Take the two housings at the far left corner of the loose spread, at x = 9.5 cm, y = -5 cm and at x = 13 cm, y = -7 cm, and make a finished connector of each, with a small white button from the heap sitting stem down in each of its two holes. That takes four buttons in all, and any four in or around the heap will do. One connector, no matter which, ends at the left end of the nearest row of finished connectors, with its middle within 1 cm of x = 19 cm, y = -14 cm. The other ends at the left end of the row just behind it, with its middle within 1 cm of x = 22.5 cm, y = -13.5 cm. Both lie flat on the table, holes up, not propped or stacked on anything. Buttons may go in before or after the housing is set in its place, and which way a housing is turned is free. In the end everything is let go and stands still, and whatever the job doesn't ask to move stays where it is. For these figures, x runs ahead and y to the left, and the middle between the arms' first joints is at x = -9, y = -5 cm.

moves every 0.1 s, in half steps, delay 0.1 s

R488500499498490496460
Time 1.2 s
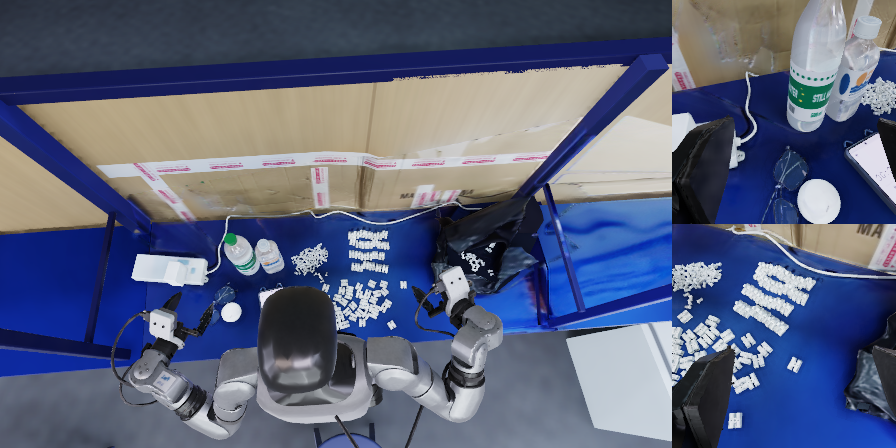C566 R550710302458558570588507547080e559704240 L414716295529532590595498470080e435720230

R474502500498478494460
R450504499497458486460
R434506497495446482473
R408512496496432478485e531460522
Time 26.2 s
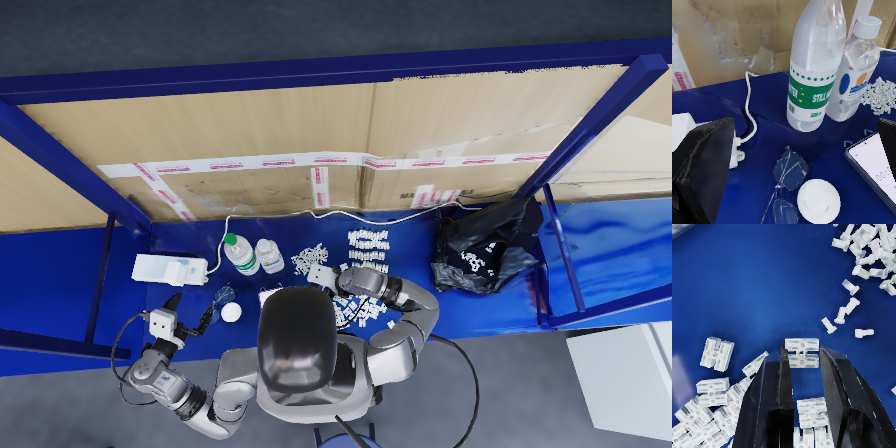C566 R491752307455589511528502596018e546707288 L414716295529532590595498470080e435720230

hold
hold
R504494506500510500490
R505486512500518500490
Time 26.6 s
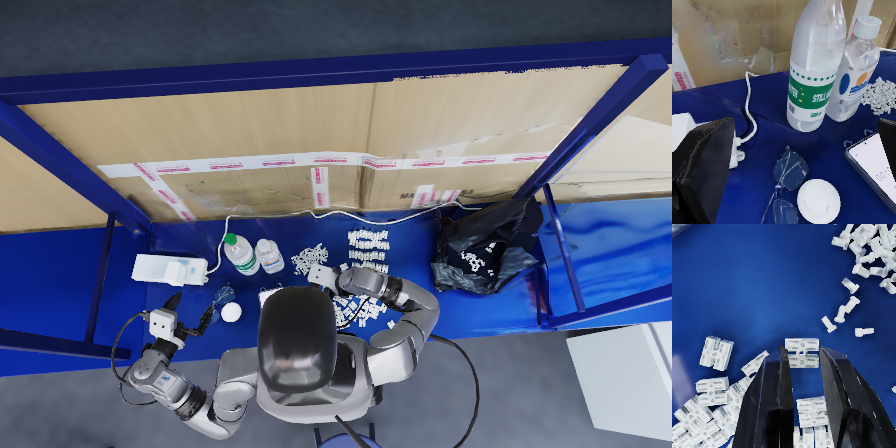C566 R491752307455589511529502596018e545708288 L414716295529532590595498470080e435720230

R512484525500534500490
R516484533500544500490
R525488548500556500490e478518492
R532490556498564500490
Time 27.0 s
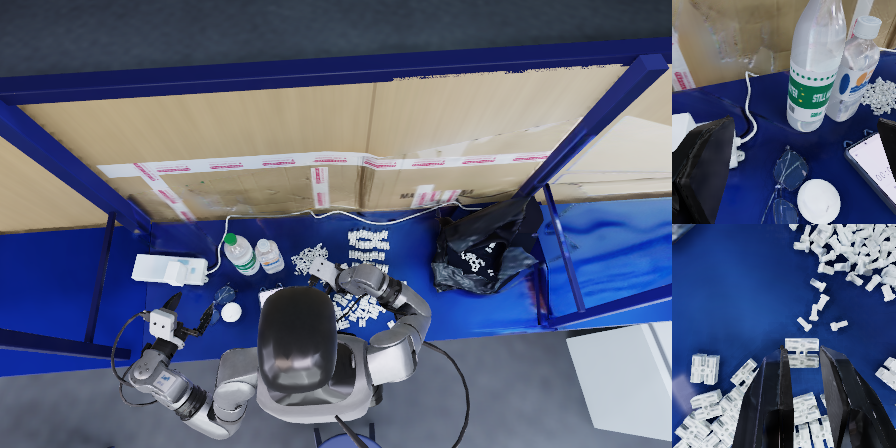C566 R492750311459589521548501588018e542712286 L414716295529532590595498470080e435720230

R532496558498568502490
R532500562498570502490
R534504562498570500490
R532508558498568500490e488502505
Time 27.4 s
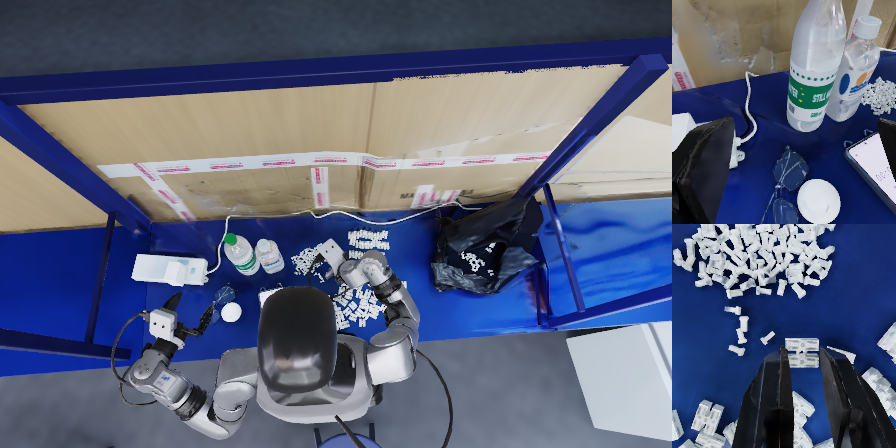C566 R496749322471589536579501561018e537715285 L414716295529532590595498470080e435720230

R527510548500560500490e500496504
R519512537500554500490
R502516524500536502490
R503520518500524502490
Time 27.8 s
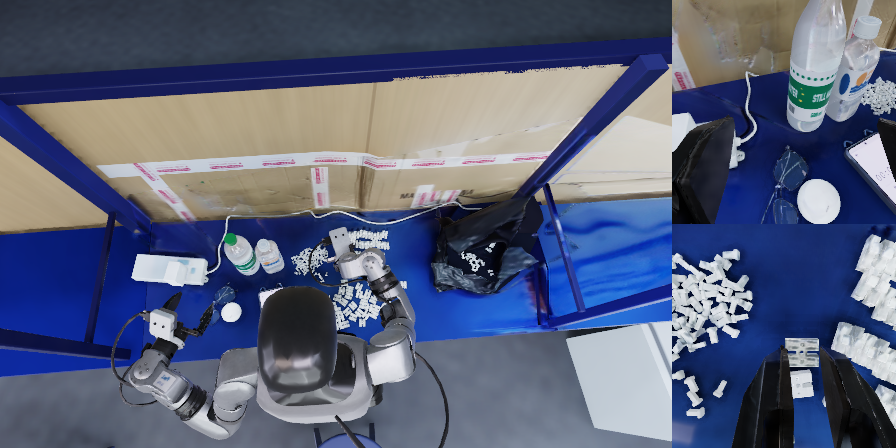C566 R499752330486589543596501529018e535716285 L414716295529532590595498470080e435720230

R505518512502512500490
R498514504
R494508502
R494506502
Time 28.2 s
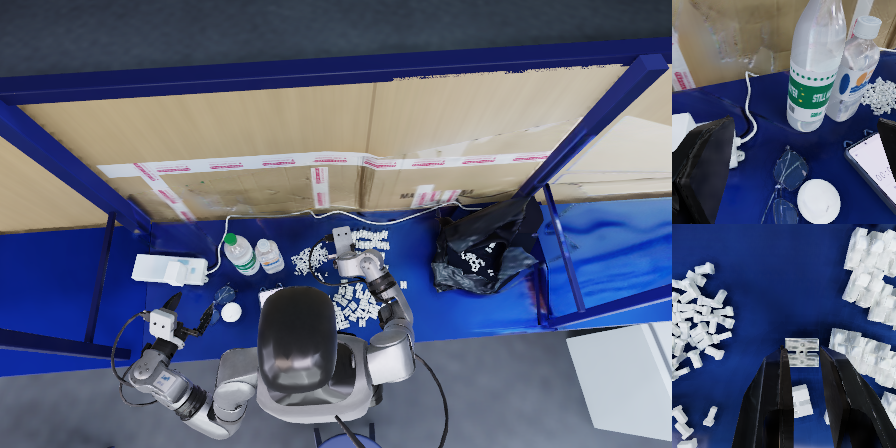C566 R500755333490589545598501520018e534716285 L414716295529532590595498470080e435720230

R494502500
R494500500
R494500500
R494500500
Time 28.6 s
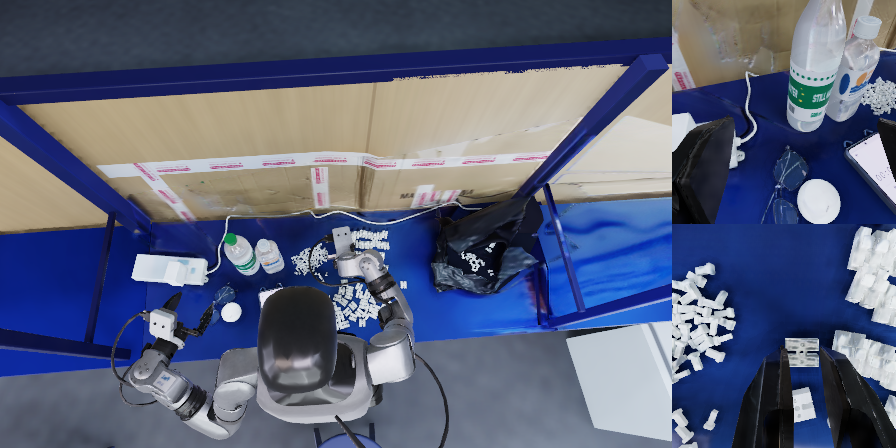C566 R500755333489589545598502520018e534716285 L414716295529532590595498470080e435720230

R494500498
R496500498
R496500498
hold
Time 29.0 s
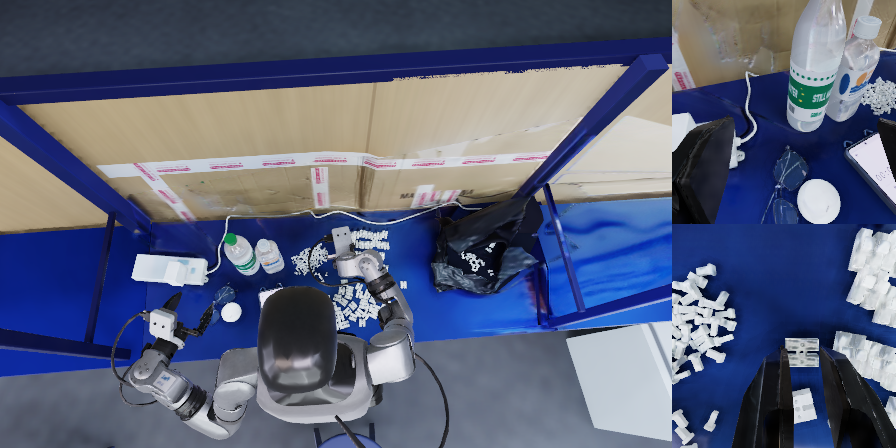C566 R500755333489589545598501521018e534716285 L414716295529532590595498470080e435720230

hold
hold
R498500500500500500514
R500500500500500500506
hold
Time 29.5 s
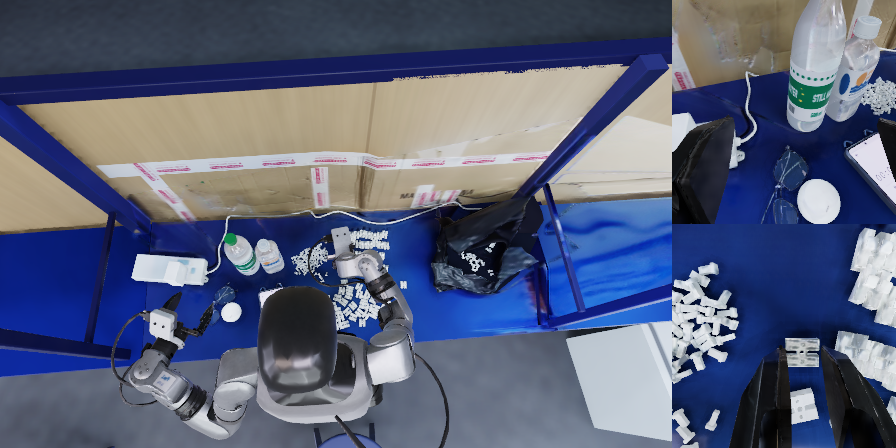C566 R500755333489589545598501521023e533717285 L414716295529532590595498470080e435720230

hold
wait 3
R502498502
R502496500
R500490500
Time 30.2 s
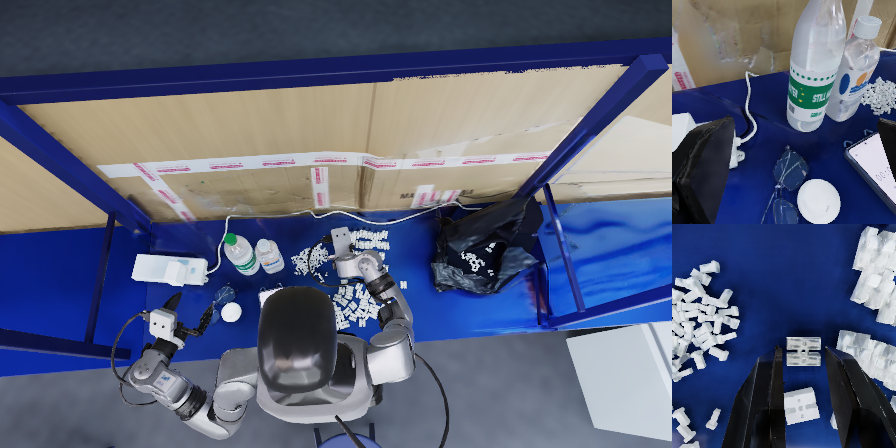C566 R500755333489589545598501521024e533717285 L414716295529532590595498470080e435720230

R498484500
R496478500
R492472501
R490468499502490504500
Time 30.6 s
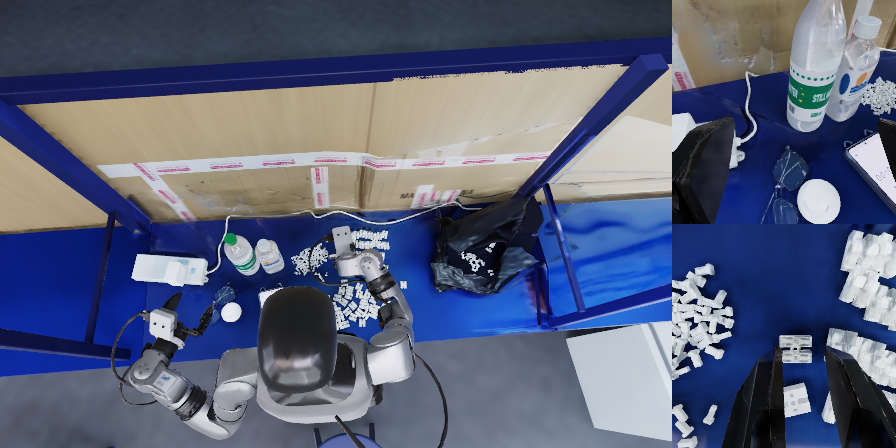C566 R501753333491589545598500520024e534716285 L414716295529532590595498470080e435720230

R488464499504480506500
R484466497507462511500
R480470497511450513500
R476478492513434515486e567458511
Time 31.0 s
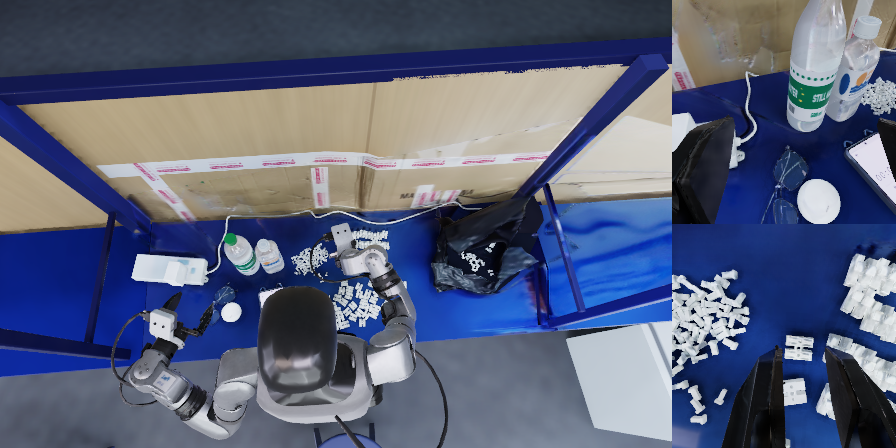C566 R500748332481587545594503534024e537714287 L414716295529532590595498470080e435720230

R471484490515424515486e573446511
R467494488515420517493
R457502485517418519500
R463510487519420519500
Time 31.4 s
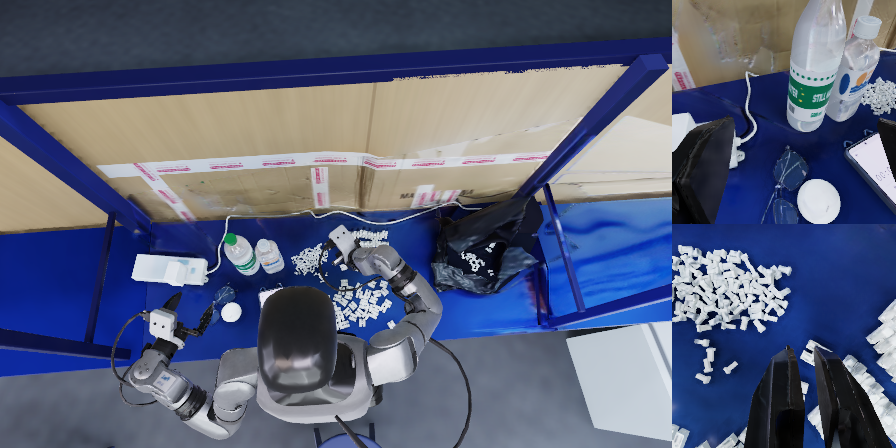C566 R498746330454581537571508570011e548706288 L414716295529532590595498470080e435720230

R465516490519420519500
R478520494517430515500
R488522499515438513500
R496526502511456509500
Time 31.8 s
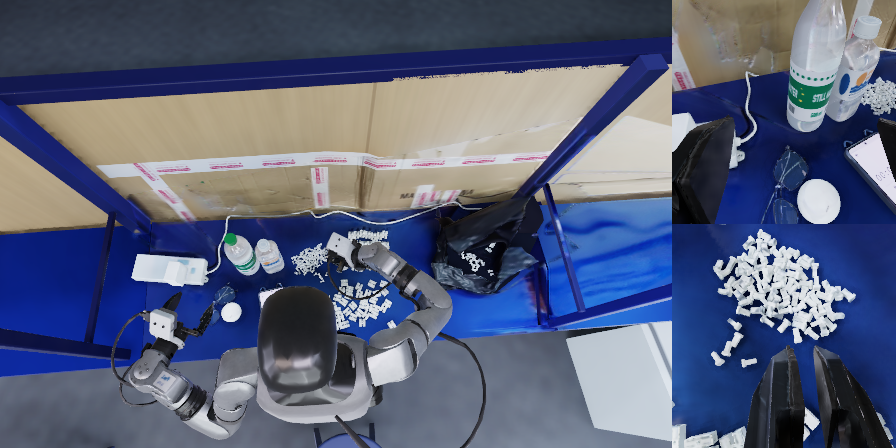C566 R494750328433572517532507595011e551702289 L414716295529532590595498470080e435720230

R498530504510470507500
R500518506508484503500
R501506508506494500500
R501498508
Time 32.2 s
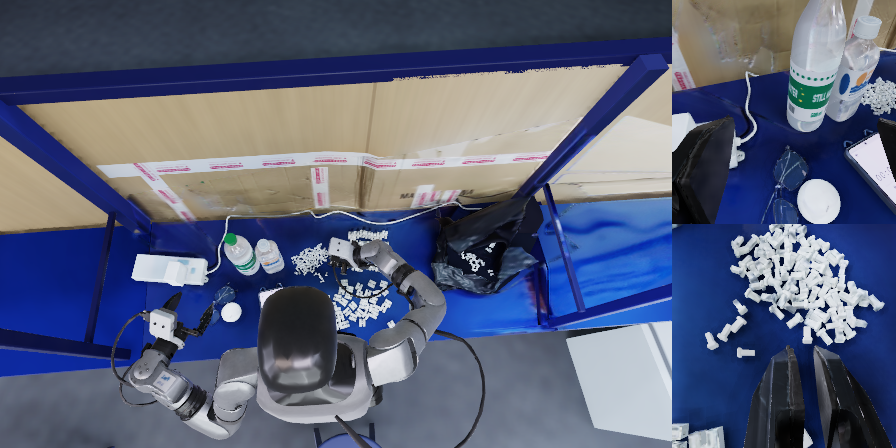C566 R494755327428569508514504599011e549704290 L414716295529532590595498470080e435720230

R499494508
R499494508
R499494508
R500496506
R500496504
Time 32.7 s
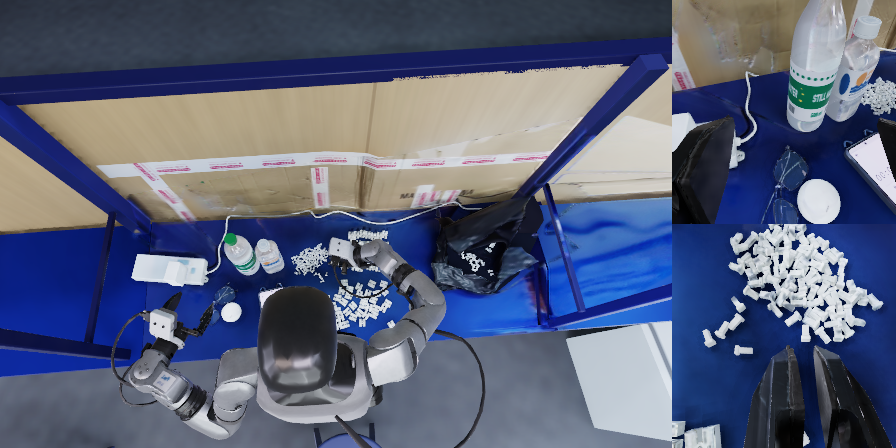C566 R494755328428569508514503599011e549704290 L414716295529532590595498470080e435720230

R500496504
R500496504
hold
hold
hold
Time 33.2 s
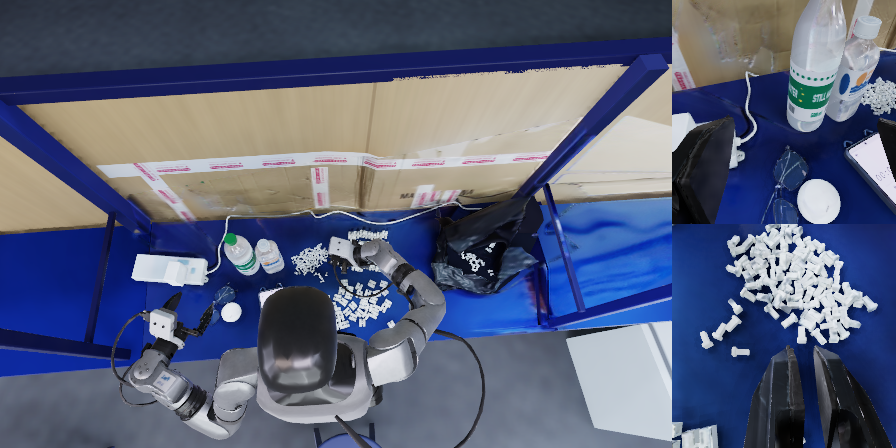C566 R494755328428569508514503599011e549704290 L414716295529532590595498470080e435720230

hold
R498504500
R498506500500502500500
R496508502
R496508500500502500500
R496510500498504500500
R496510500
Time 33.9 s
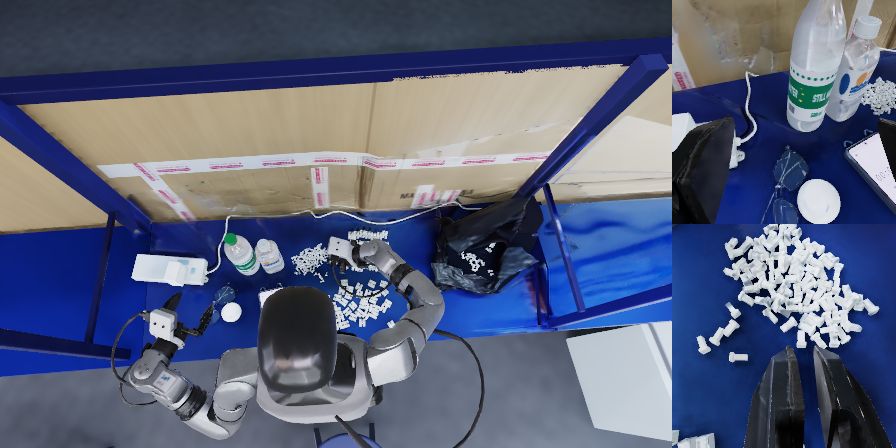C566 R493755329427568509515503599011e548704290 L414716295529532590595498470080e435720230

R498512498
R502510498
R502508496
R502508496
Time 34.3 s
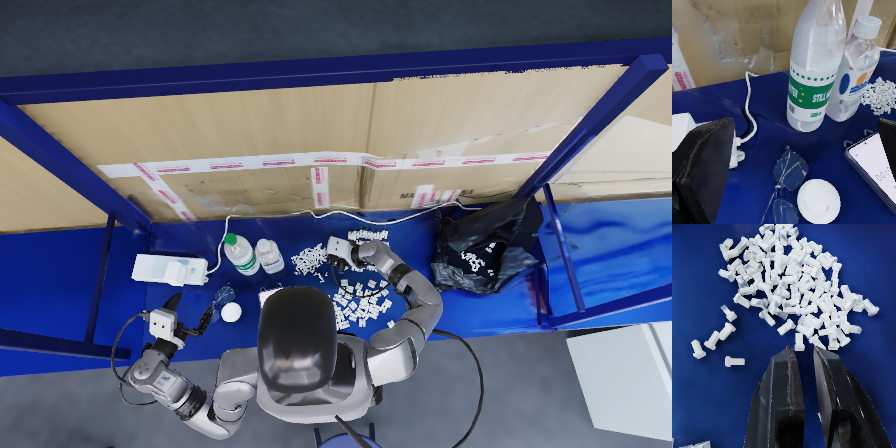C566 R492756329427568510516503599011e547705290 L414716295529532590595498470080e435720230

R502508496
R502508496
R500506496
R500506496
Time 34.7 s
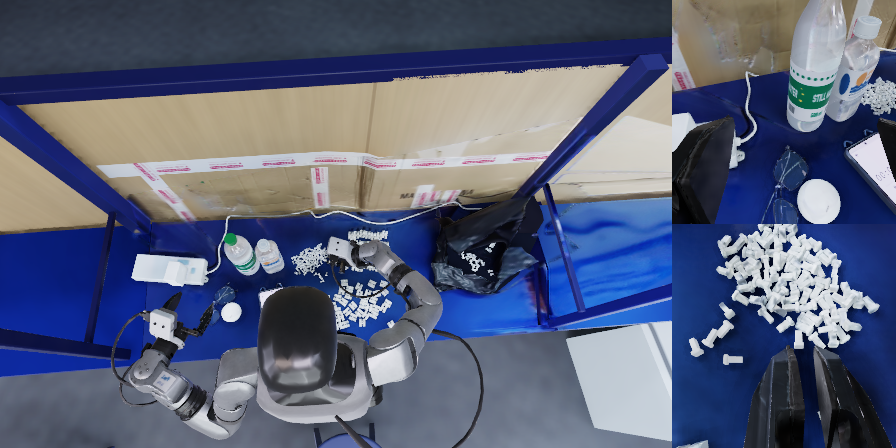C566 R492757329428568510516503599011e547705290 L414716295529532590595498470080e435720230

R500506496
R500506496
R500504496
R500504498
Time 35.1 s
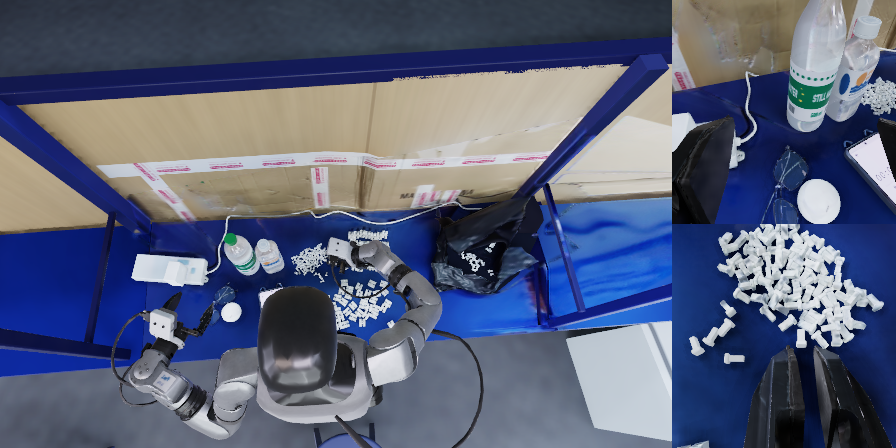C566 R492757329428568510516503599011e547705290 L414716295529532590595498470080e435720230

R500504498
R502504500
R502506498
R500500500
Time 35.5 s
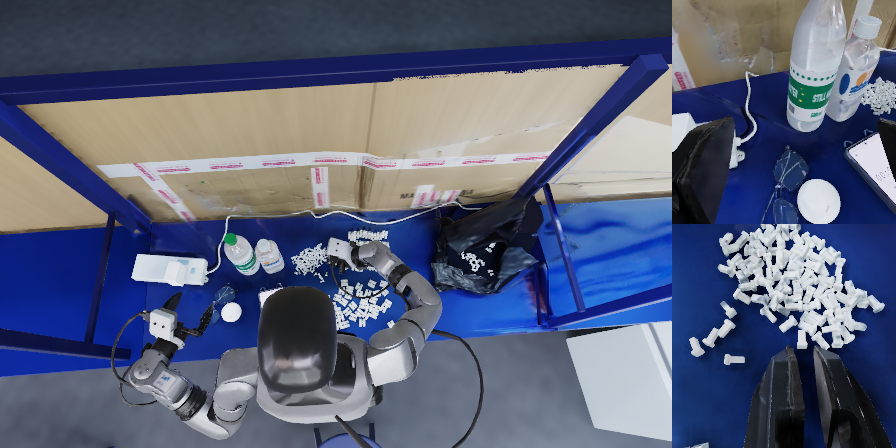C566 R492757329427568510516503599011e547705290 L414716295529532590595498470080e435720230

hold
hold
hold
hold
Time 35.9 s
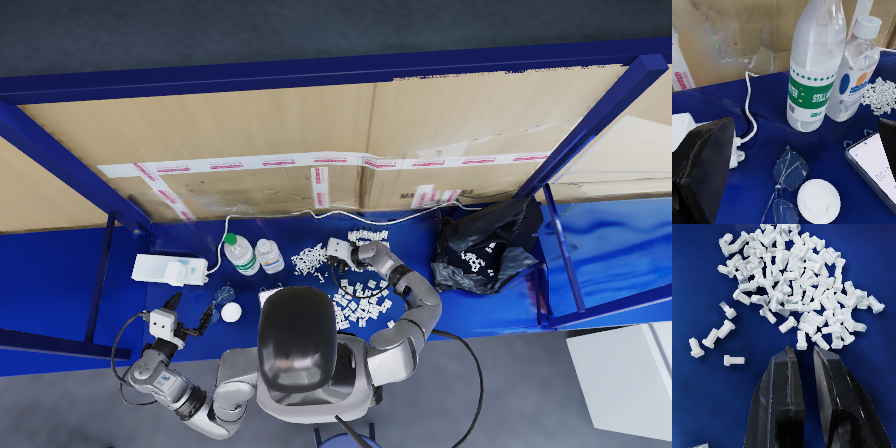C566 R492757329427568510516503599011e547705290 L414716295529532590595498470080e435720230

hold
R498500500
R494500502
R492500501
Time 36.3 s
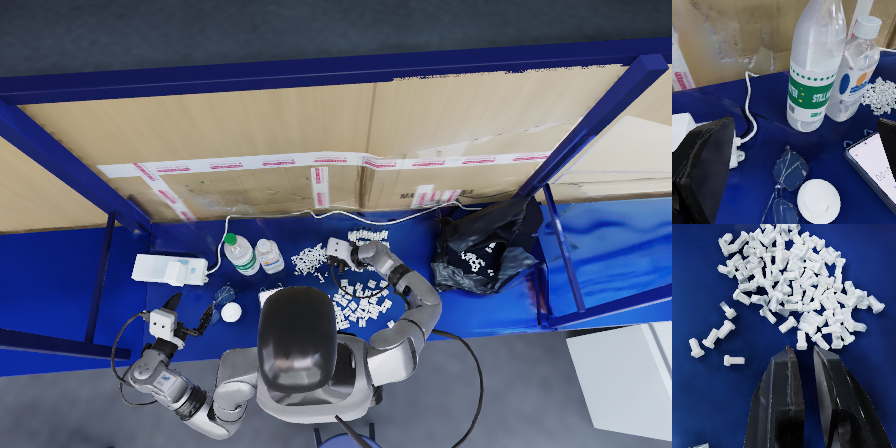C566 R492757329428568510516503599011e547705290 L414716295529532590595498470080e435720230

R490500501
R494500502
R496500502
hold
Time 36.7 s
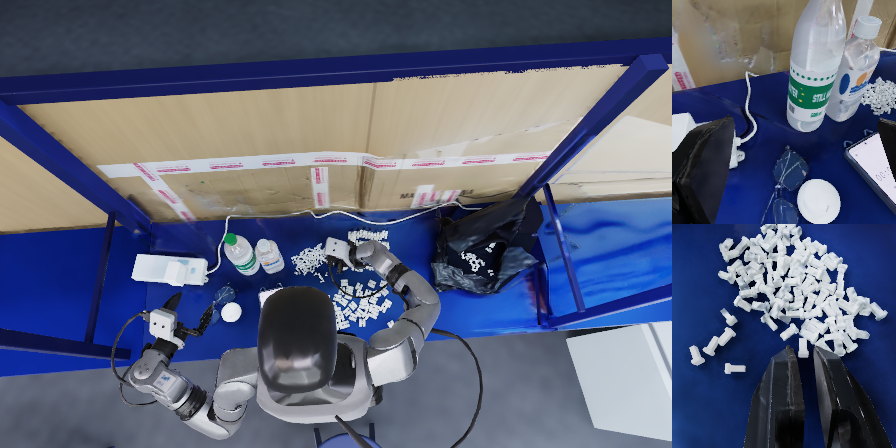C566 R491757329428569509516503599011e546705290 L414716295529532590595498470080e435720230

hold
hold
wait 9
R500500500502500502489
R500500500502500502489
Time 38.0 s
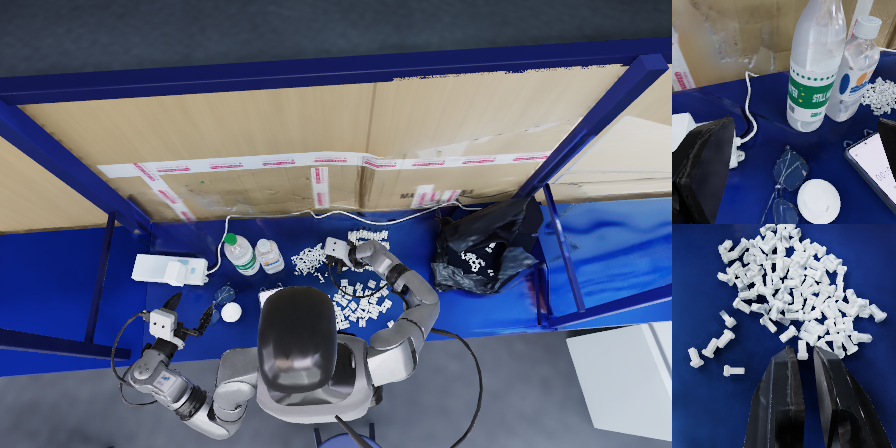C566 R491757329428568510516503599008e546705291 L414716295529532590595498470080e435720230

hold
hold
hold
R502494498
R504488498
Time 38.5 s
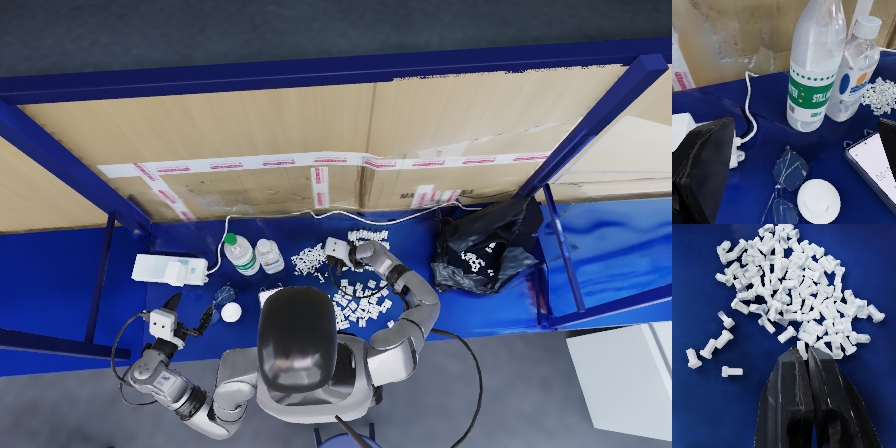C566 R491757329427568510516503599004e546705290 L414716295529532590595498470080e435720230

R510478499
R514472501
R508476503
R500486502
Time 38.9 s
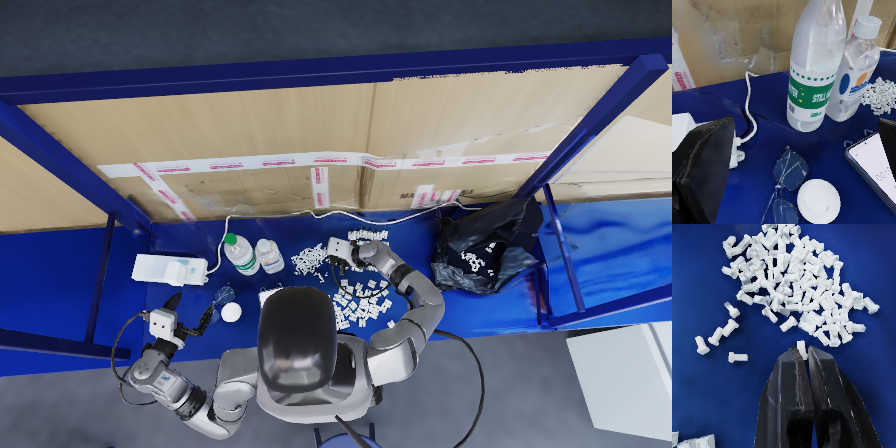C566 R493755328428569510516502599005e548704290 L414716295529532590595498470080e435720230

R498492502
R498492504
R498492504
R500492506
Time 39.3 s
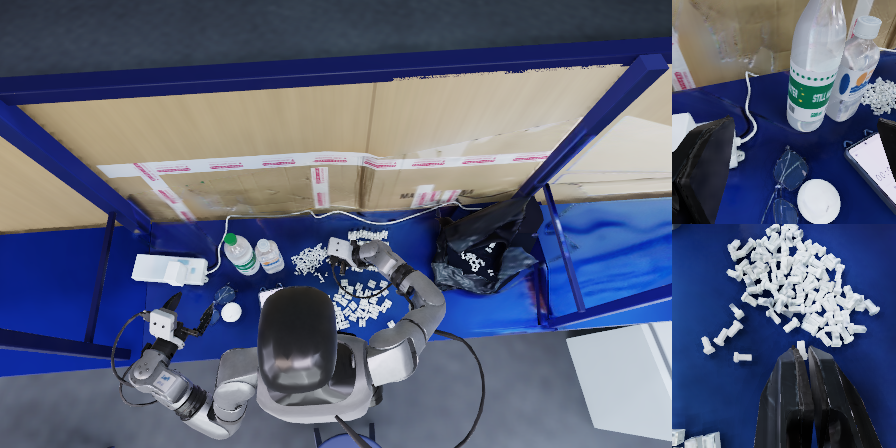C566 R493755328428569509515503599005e549704290 L414716295529532590595498470080e435720230

R500494504
R500496504
R500496502
hold
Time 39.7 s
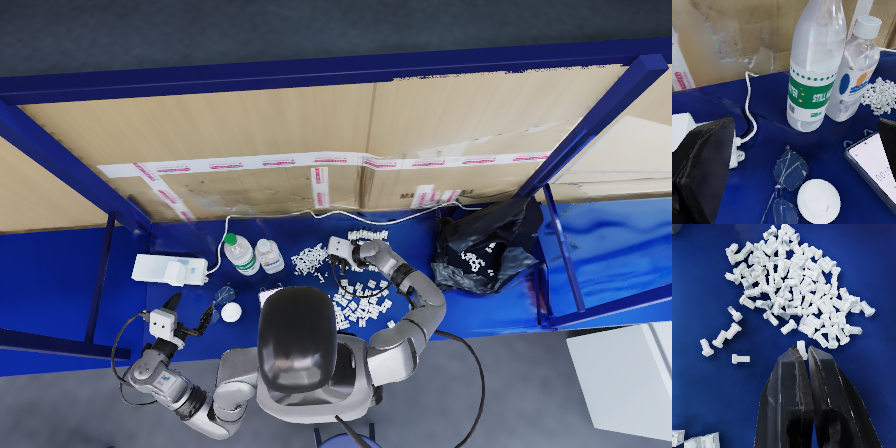C566 R493754328427568510516503599004e549704290 L414716295529532590595498470080e435720230

hold
hold
hold
R500492500504490494496
R502484500509482487496
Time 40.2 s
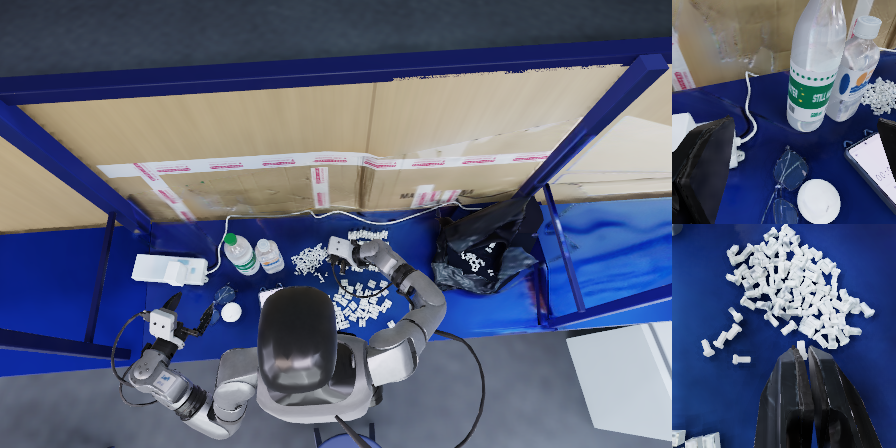C566 R493753329427568510516502599004e549703290 L414716295529532590595498470080e435720230

R504482498518466477496
R506488494520456471496
R510490495526446466496
R512490495529440462496
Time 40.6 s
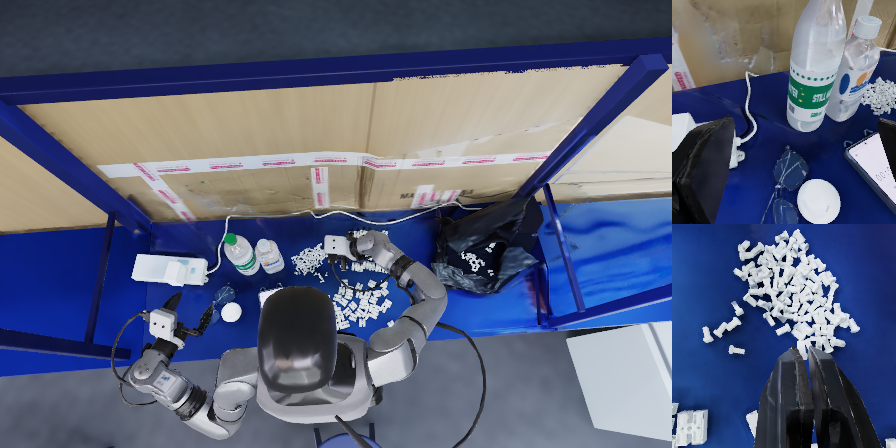C566 R493749330434575504496491600004e548698294 L414716295529532590595498470080e435720230

R516494497531438460496
R516496497531438460496
R520500499531438458496
R524502504533438458496
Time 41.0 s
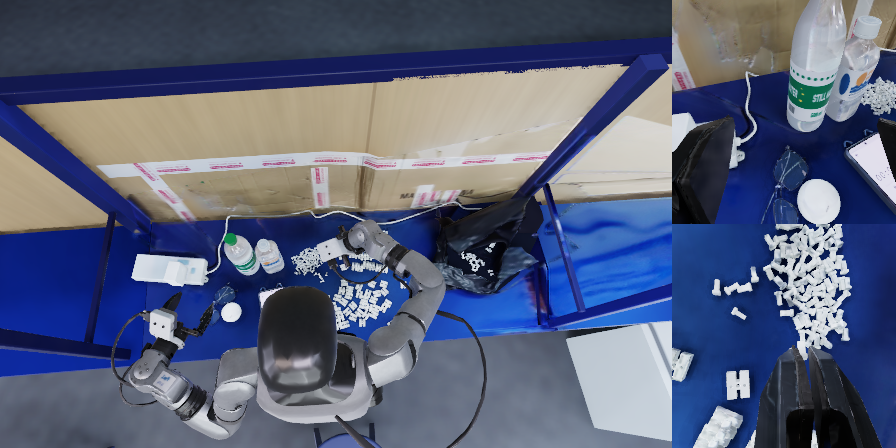C566 R496746331452588498457478588004e546693299 L414716295529532590595498470080e435720230

R524506504533438458496e485486513
R522508504531438460496e483490513
R520508507533438458496
R519506509533436458496
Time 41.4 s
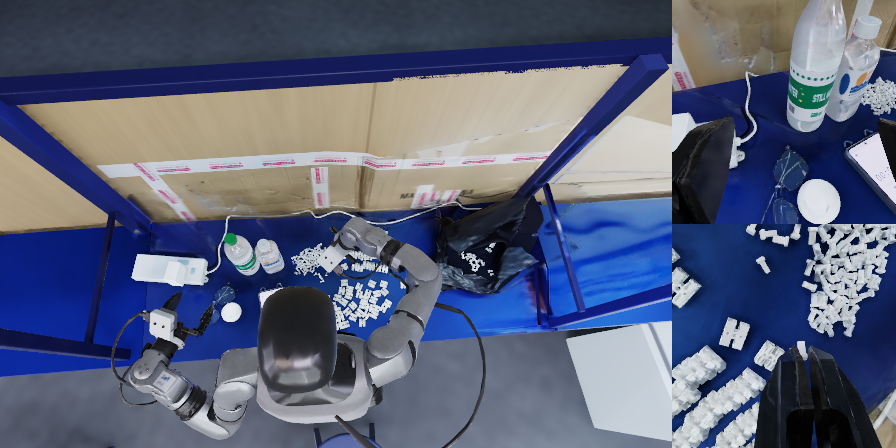C566 R499745333474596502424478560004e543689301 L414716295529532590595498470080e435720230

R520510507533438458496
R520514505533436458496
R518516507533438460496
R516516507533438460496
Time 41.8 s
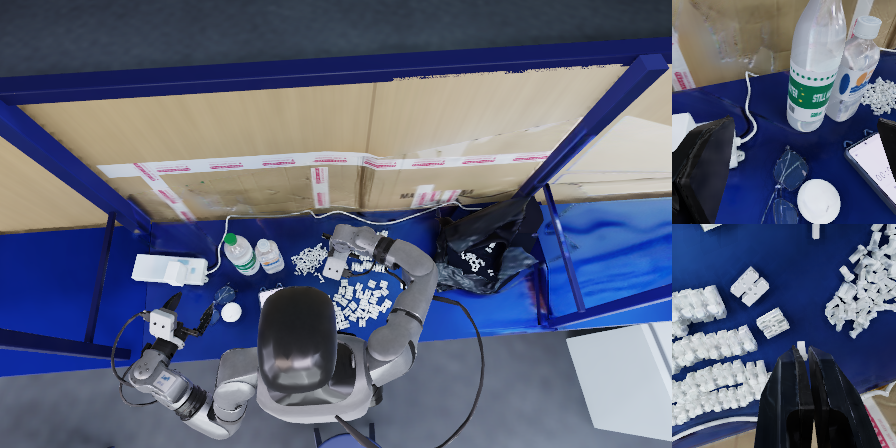C566 R501745335493599515403490524004e541686303 L414716295529532590595498470080e435720230

R512516507531444464496
R510516507526448466496
R508520507522462473496
R507522509517470479496e492516499
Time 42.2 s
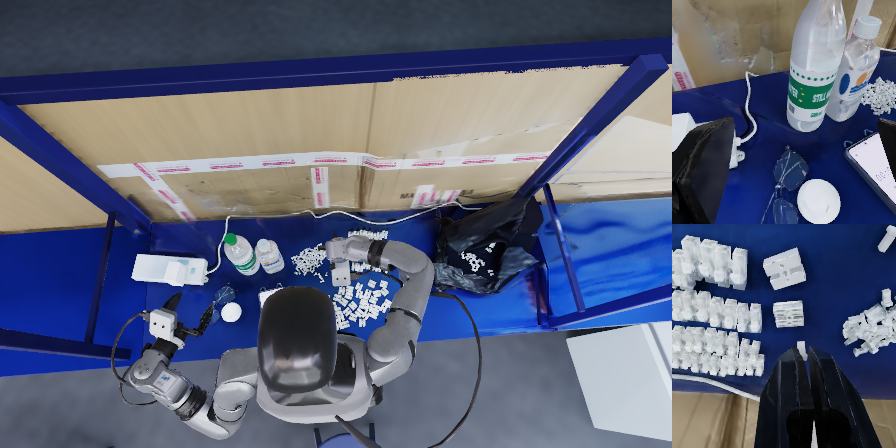C566 R502747336504595531401508491004e538686304 L414716295529532590595498470080e435720230

R506516506511484489496
R506508504504492494496
R503498508
R504500506
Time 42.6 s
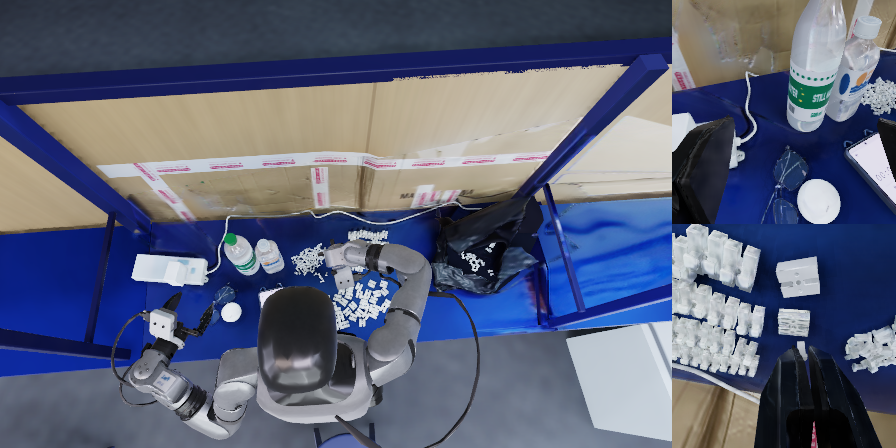C566 R502749336506593536403514481004e538687304 L414716295529532590595498470080e435720230

R504500506
R504500506
R502500504
hold
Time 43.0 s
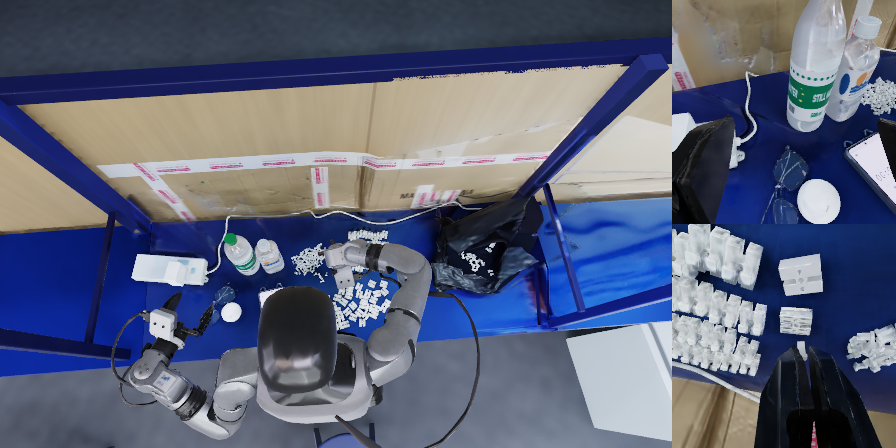C566 R503749337507593537403514482004e538687304 L414716295529532590595498470080e435720230

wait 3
R502504500
R504506498500500498496
R504506498
R506506498
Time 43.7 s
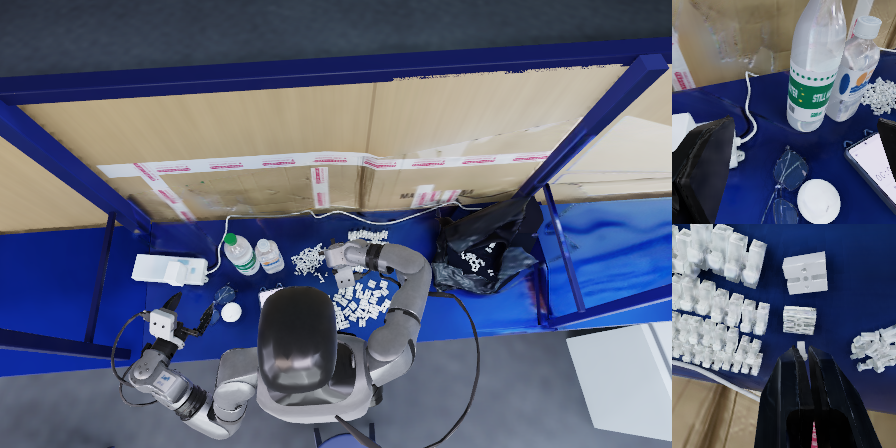C566 R503749337507593537403515482004e538688304 L414716295529532590595498470080e435720230

R508508499498500498496
R506510496
R506510496
R504510496
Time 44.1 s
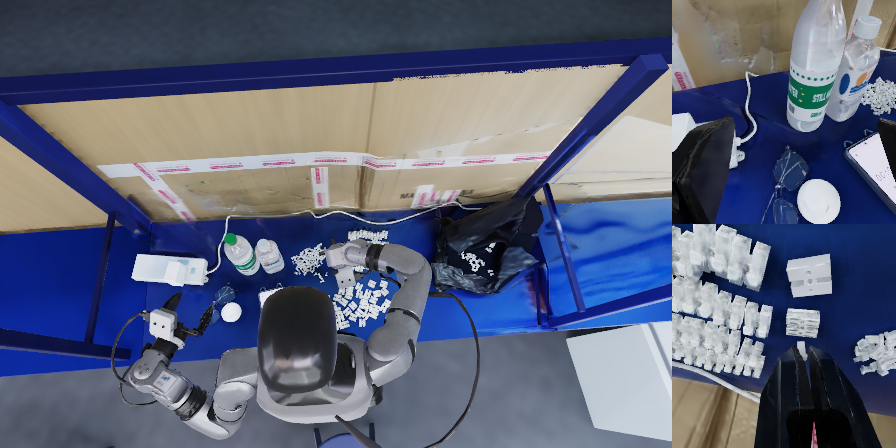C566 R503750337508593537403515482004e538688304 L414716295529532590595498470080e435720230

R502510498
R502510498
R502508496
R504508496
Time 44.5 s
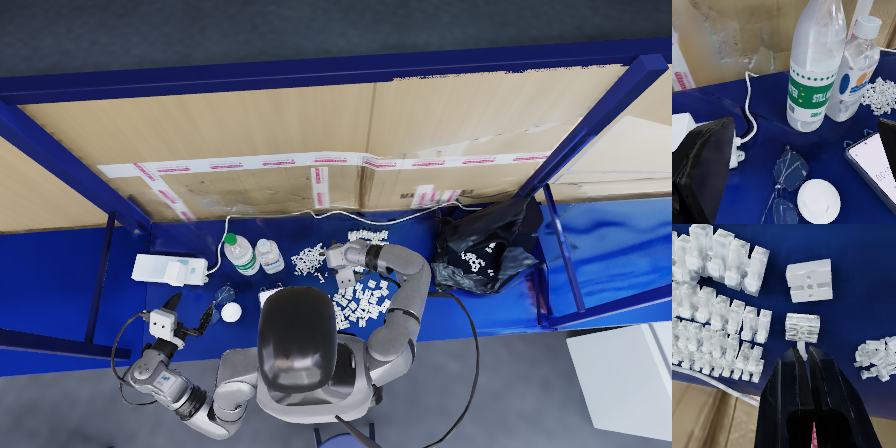C566 R503751337508593537403515482004e537688304 L414716295529532590595498470080e435720230

R502506496
R502506498
R502506498
R502506498
R502506498
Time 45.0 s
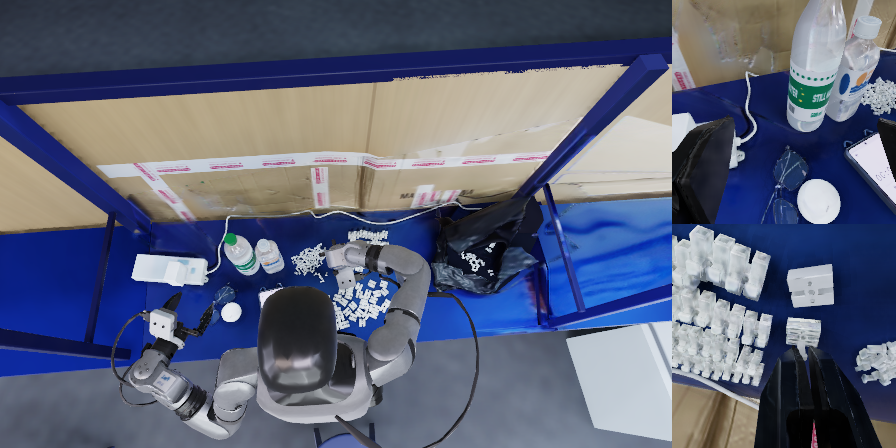C566 R504752337508593537403516481004e537689304 L414716295529532590595498470080e435720230

R502504498
R500504498
R500504498
R500504498
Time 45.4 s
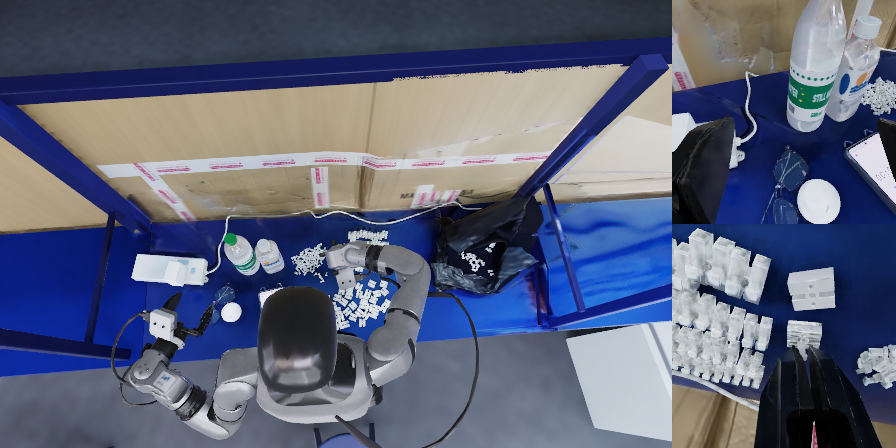C566 R504752337508593537403516482004e537689304 L414716295529532590595498470080e435720230

R500504498
R502506498
R500500500
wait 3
R500500500
R500502500
R498502502
hold
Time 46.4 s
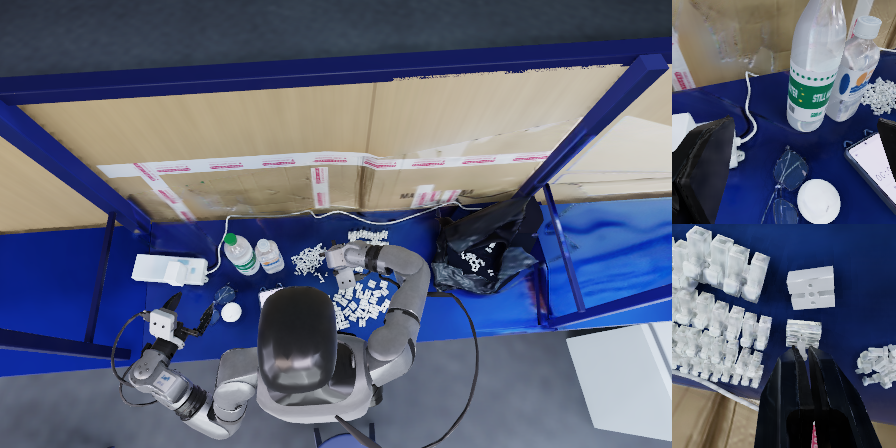C566 R504752337508593537403516481005e537689304 L414716295529532590595498470080e435720230

R498502500
R498500502
R496500502
R496500502
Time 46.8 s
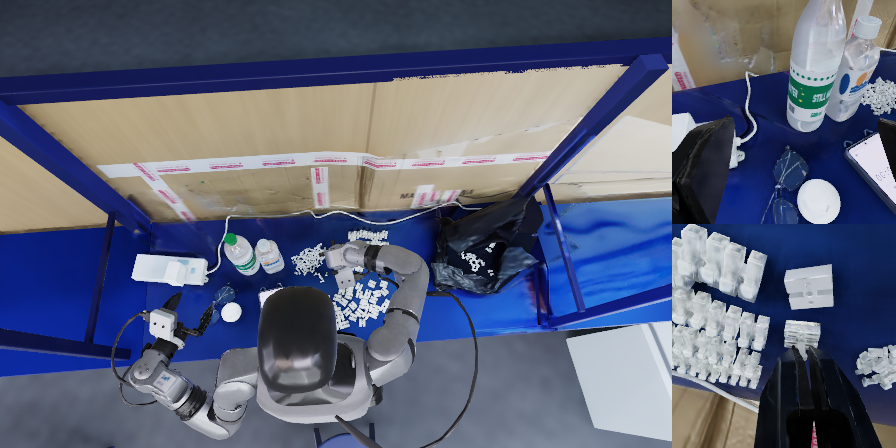C566 R503753338508593537403516481005e536689304 L414716295529532590595498470080e435720230

R496500500
R494500500
R496500500507500511496
R496500500515500521496
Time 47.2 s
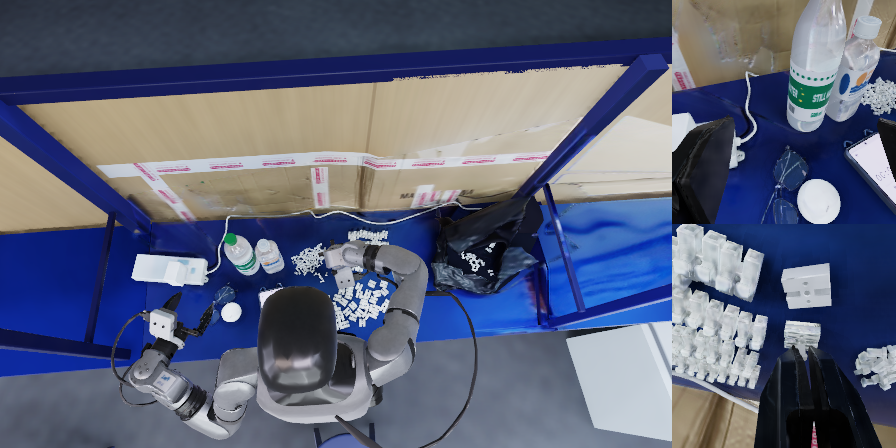C566 R503753338508592537403516482005e537689304 L414716295529532590595498470080e435720230

R494500498518500527496
R494500496518500527496
R496500496518498527496
R496500496518498527496
